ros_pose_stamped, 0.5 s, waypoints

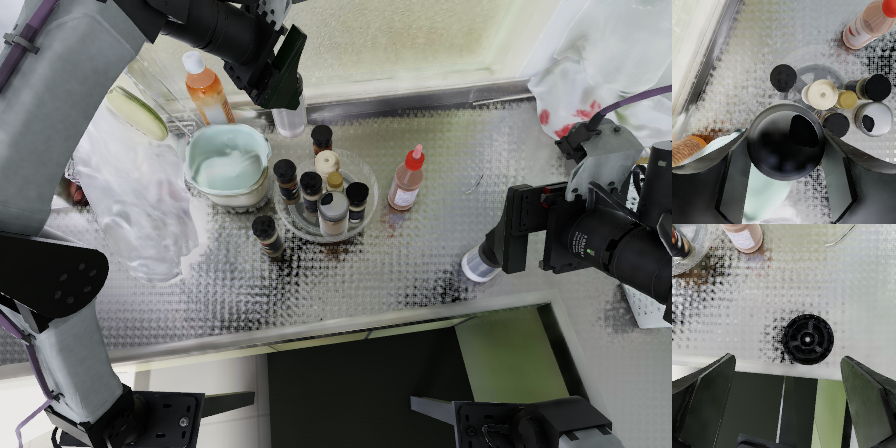R 252 -256 209, 70 18 -69, 23 -97 -3, 86. L 450 75 255, 39 -59 -71, -82 -57 2, 54. Camera 65 -13 618, 42 1 -91, 3 -100 0
right_pose: {position: {x: 0.2517, y: -0.2562, z: 0.2093}, orientation: {x: -0.914, y: -0.102, z: -0.388, w: 0.057}}
right_gripper: {position: 0.0861}
left_pose: {position: {x: 0.4500, y: 0.0746, z: 0.2546}, orientation: {x: 0.820, y: -0.427, z: 0.332, w: 0.186}}
left_gripper: {position: 0.0539}

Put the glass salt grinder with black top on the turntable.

right_pose: {position: {x: 0.2590, y: -0.2716, z: 0.1739}, orientation: {x: -0.922, y: -0.063, z: -0.381, w: 0.032}}
right_gripper: {position: 0.0868}
left_pose: {position: {x: 0.4553, y: 0.0758, z: 0.2449}, orientation: {x: 0.824, y: -0.418, z: 0.340, w: 0.177}}
left_gripper: {position: 0.0390}
